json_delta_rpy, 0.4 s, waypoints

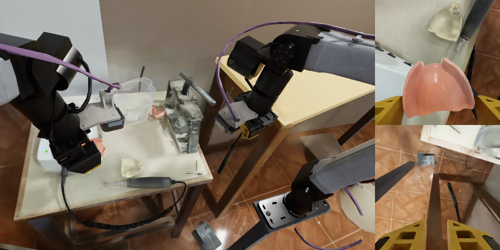R 178 -190 135, -2 8 -100, 96 27 1, 15. L 195 177 137, 6 -26 -96, -96 -27 2, 60. Camera -105 123 549, 59 -32 -74, -31 -94 16

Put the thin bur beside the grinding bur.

{"right": {"position": {"x": -12.6, "y": -22.1, "z": 35.0}, "rotation": {"roll": 5.7, "pitch": 2.3, "yaw": -22.7}, "grip": 0.15}, "left": {"position": {"x": 4.8, "y": -49.0, "z": -35.0}, "rotation": {"roll": -3.4, "pitch": -1.2, "yaw": -21.6}, "grip": 0.61}}
